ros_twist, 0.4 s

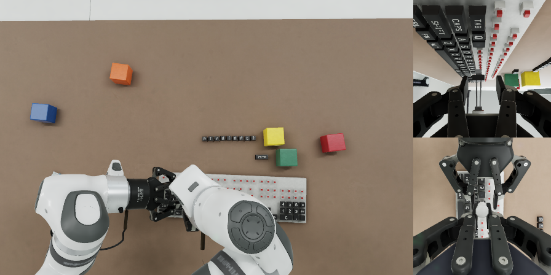R 386 63 147, 2 35 -94, 100 -5 0, 15. L 391 72 76, -4 -82 -58, 100 -5 -1, 42. Camera 457 4 867, 11 0 -99, -1 -100 0

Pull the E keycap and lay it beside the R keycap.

right_twist: {linear: {x: 0.001, y: 0.002, z: 0.004}, angular: {x: 0.00, y: 0.00, z: 0.00}}
right_gripper: {position: 0.000}
left_twist: {linear: {x: 0.000, y: 0.001, z: 0.000}, angular: {x: 0.00, y: 0.00, z: 0.00}}
left_gripper: {position: 0.042}
